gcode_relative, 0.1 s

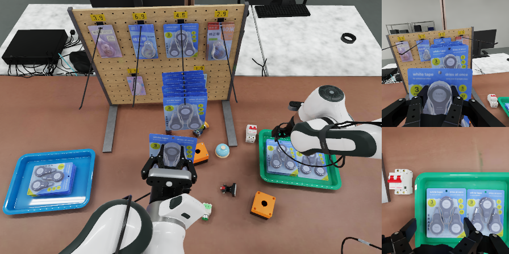R 505 -398 132, 12 -2 -99, -10 -100 1, 89. L 308 48 417, 97 -3 -24, -5 -99 -9, 47. Camera -4 -2 1010, 55 0 -84, 0 -100 0

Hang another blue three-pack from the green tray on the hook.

T1 G91 G1 X2.4 Y-3.7 Z-9.3 A0.0 B0.5 C-0.1 S89.3
T2 G91 G1 X8.7 Y-6.0 Z4.3 A-0.7 B-0.7 C0.7 S7.7
